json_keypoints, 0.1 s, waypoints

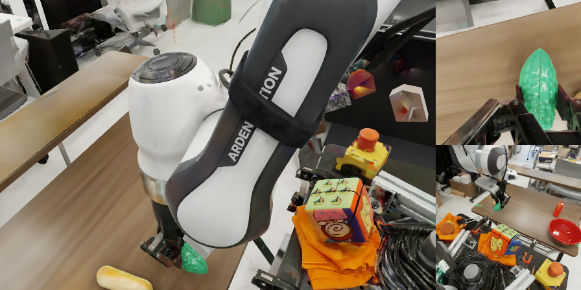R 481 155 52, 0 -1 -100, 16 99 -1, 38. Camera 275 431 570, 35 -68 -64, -89 -46 0
{"arm": {"points": [480.6, 156.5, 171.8, 476.5, 126.6, 52.1, 485.7, 183.5, 51.5]}}

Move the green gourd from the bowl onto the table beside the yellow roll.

{"arm": {"points": [491.2, 162.1, 147.8, 489.1, 152.4, 27.8, 492.6, 172.3, 27.8]}}
